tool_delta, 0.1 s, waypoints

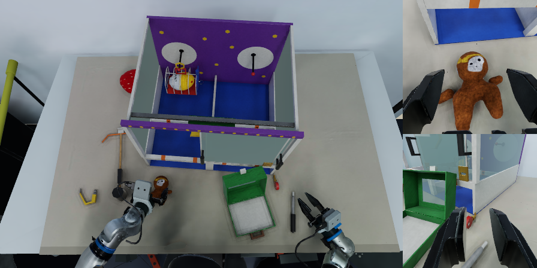R 315 941 170, -55 1 83, 83 0 55, 29. L -169 971 214, 26 63 73, 96 -11 -25, 74. Camera 1044, -1 92 39, 100 1 0

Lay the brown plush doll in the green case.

R500500500499499500501 L492501505501488497501
